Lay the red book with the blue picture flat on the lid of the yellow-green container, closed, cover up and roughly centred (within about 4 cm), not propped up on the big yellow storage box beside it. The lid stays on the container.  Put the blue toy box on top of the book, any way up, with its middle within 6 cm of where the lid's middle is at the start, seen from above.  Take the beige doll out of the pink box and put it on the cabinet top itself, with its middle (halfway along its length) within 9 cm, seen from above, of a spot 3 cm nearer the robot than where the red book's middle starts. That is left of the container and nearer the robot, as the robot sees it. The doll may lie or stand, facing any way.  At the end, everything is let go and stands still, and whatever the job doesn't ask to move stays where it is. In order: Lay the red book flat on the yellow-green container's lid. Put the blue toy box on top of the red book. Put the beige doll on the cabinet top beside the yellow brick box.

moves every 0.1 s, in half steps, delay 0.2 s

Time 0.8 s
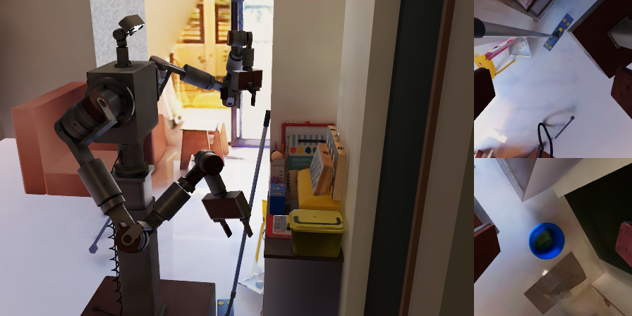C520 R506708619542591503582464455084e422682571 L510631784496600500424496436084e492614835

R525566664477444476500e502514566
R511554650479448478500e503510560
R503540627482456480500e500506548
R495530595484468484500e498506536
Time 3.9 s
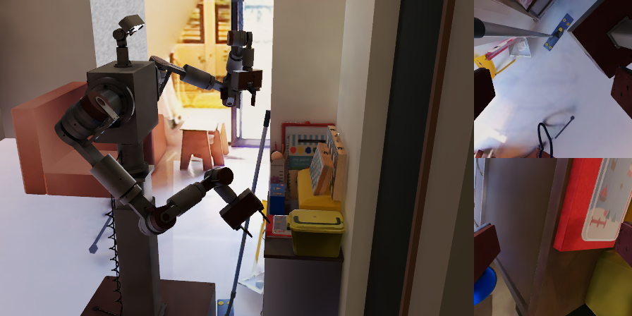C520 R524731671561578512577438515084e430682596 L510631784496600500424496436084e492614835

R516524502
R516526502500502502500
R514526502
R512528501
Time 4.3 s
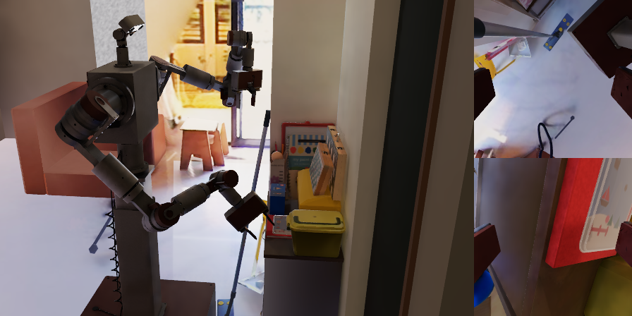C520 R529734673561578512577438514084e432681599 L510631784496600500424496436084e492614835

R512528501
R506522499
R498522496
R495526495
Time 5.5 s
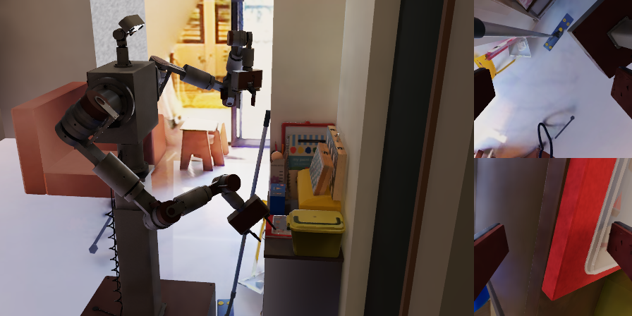C520 R530738674562577511576437512069e431681602 L510631784496600500424496436084e492614835

R469512494498508502493
R471514493498508502493
R477514493498506502494
R477514493498504504500
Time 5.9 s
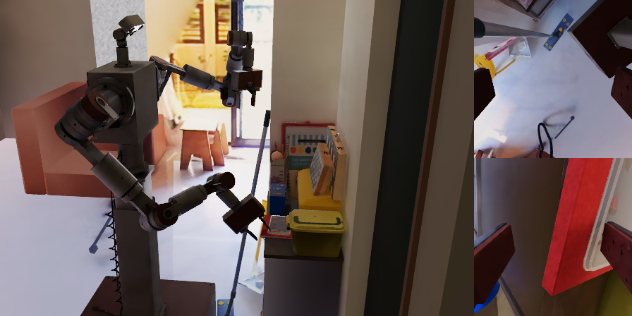C520 R526737674564577508576436508060e428683603 L510631784496600500424496436084e492614835

R462528482497508508500e474512503
R471516489498506504500
R479502492498504502527
R485490494498502502527
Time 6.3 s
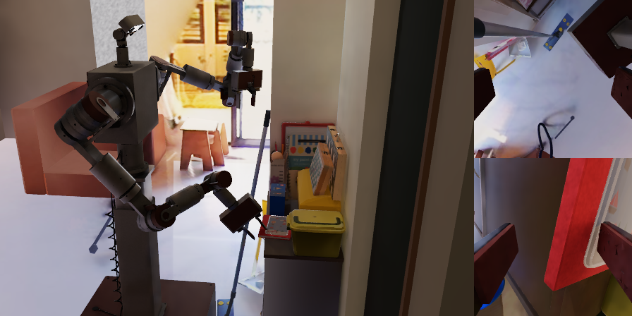C520 R523737674563577507577437506057e426684604 L510631784496600500424496436084e492614835

R488482497498502502510
R488482497
R490488497
R493500495
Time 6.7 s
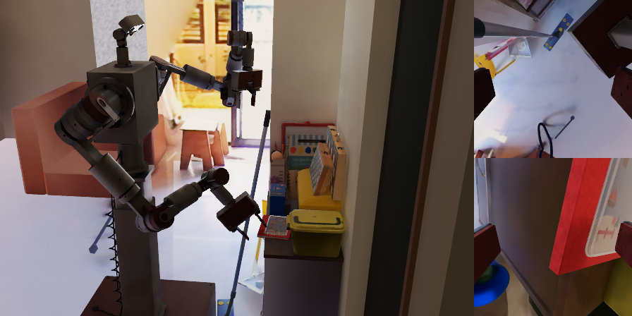C520 R520734674562578505578438506084e425684604 L510631784496600500424496436084e492614835

R493508495
R493510495
R493510495
R495510495
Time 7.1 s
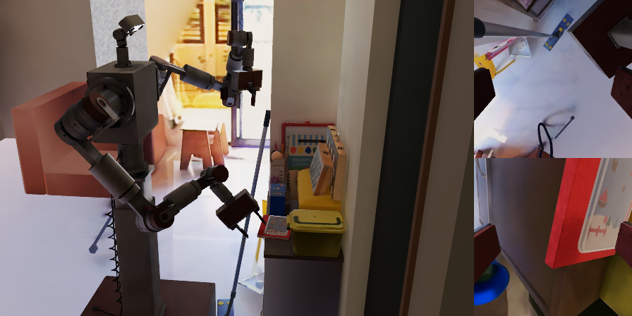C520 R520733673562579505578438506084e425685604 L510631784496600500424496436084e492614835

R495510495
R496506496
R496506496
R496506496
R496506496
R498506496
R498506496
R498506496
R496506496
R496506496
R498504498
R498504498
R498504498
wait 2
R502502496e498502498
R507504487499504494500e491504495
R513508474498510486500e485508494
R516512464496514482500e477510491
R517512458495514476500e473512489
R517508456495512470500e466516486
R513504456494510468500e460516487
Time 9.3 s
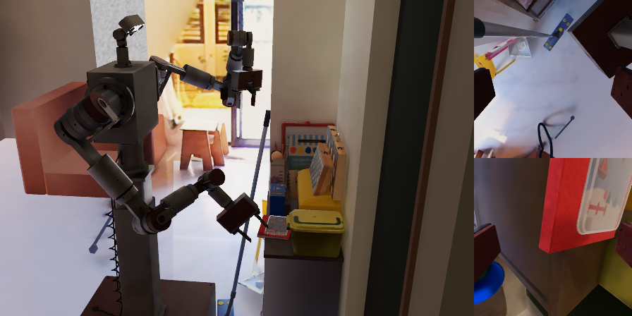C520 R523734666572569497569428500084e420687602 L510631784496600500424496436084e492614835

R510500463496508466500e456516485
R503496471498502464500e454516483
R492490485498496464500e452516481
R484488498498492466500e452514483
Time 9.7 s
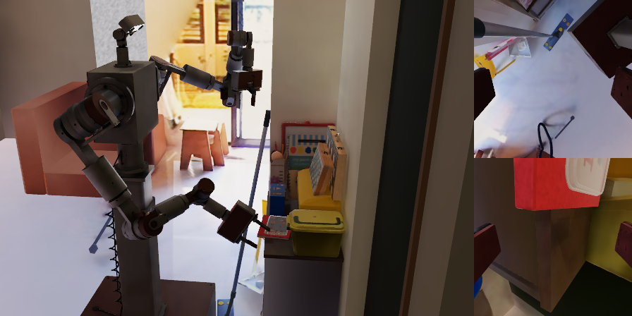C520 R526734658587548491548413497084e412690599 L510631784496600500424496436084e492614835

R475490511500486470500e452512485
R468492522501482474500e454510483
R463494530501480476500e458508487
R460498535500480480500e460506489
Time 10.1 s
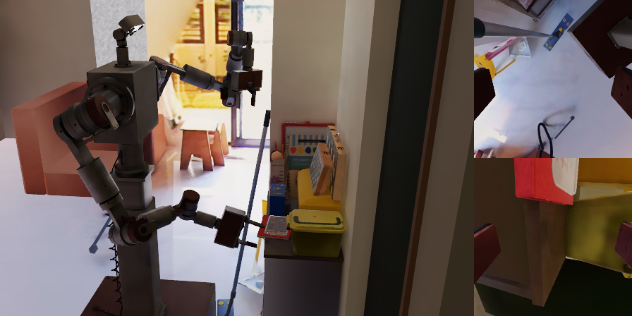C520 R521731660596527500527404499084e402693595 L510631784496600500424496436084e492614835

R458502535498480486500e465506490
R462502533501482490500e471504491
R471502524501488492500e479502492
R482502514500492496500e490502497
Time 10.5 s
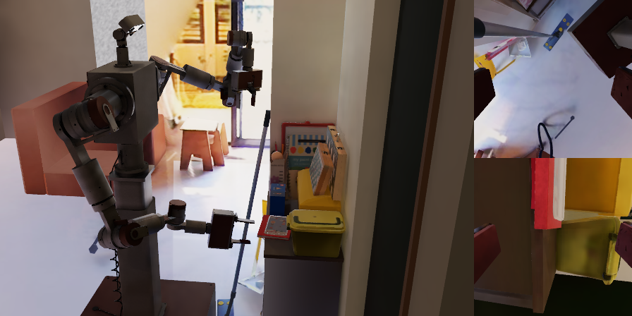C520 R513730668598515514515401501084e395694593 L510631784496600500424496436084e492614835

R493502505e496500496
hold
hold
hold
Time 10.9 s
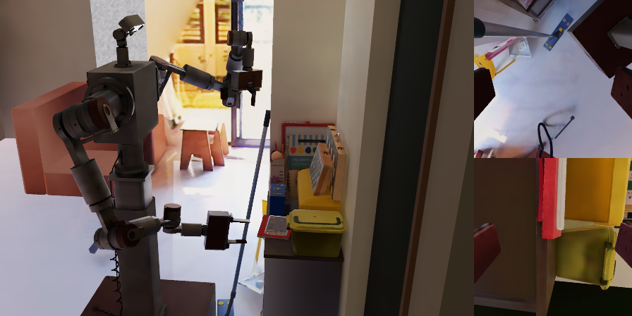C520 R511731669598514517513401502084e393694592 L510631784496600500424496436084e492614835

hold
R510504501501502494468
R522510501503502488468
R525510505500502486486e511500541
R525508505501502488500e503500546
